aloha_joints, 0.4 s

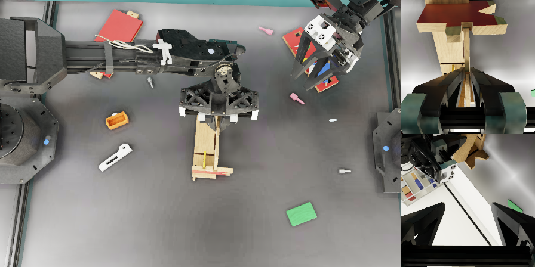R joints -54 -5 38 61 79 -10, 108 -167 178, -59 63 -50, 3 -60 -80, 60. L joints 10 28 -8 -15 73 -73, 34 -7 82, -25 -2 -97, -3 -100 2, 6. Camera -173 14 812, 25 2 -97, 3 -100 -1
[0.180, 0.481, -0.140, -0.266, 1.269, -1.272, 0.10, -0.944, -0.086, 0.660, 1.064, 1.385, -0.168, 0.99]

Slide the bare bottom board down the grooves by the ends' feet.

[0.170, 0.500, -0.112, -0.265, 1.232, -1.260, 0.00, -0.944, -0.086, 0.660, 1.064, 1.385, -0.168, 1.00]
